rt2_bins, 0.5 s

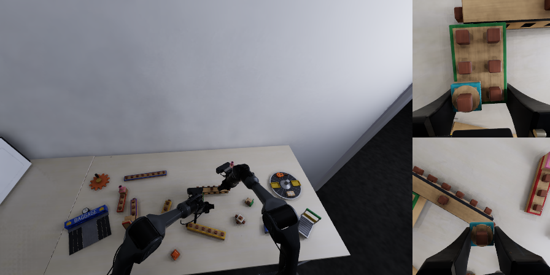R 429 -145 101, 20 14 -97, 54 -84 -1, 30. L 329 15 36, 26 -3 -96, 2 -100 4, 63. Camera -40 7 971, 69 -4 -72, -3 -100 2

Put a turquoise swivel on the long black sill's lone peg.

0 128 128 128 128 128 128 208 117 119 125 129 128 130 127
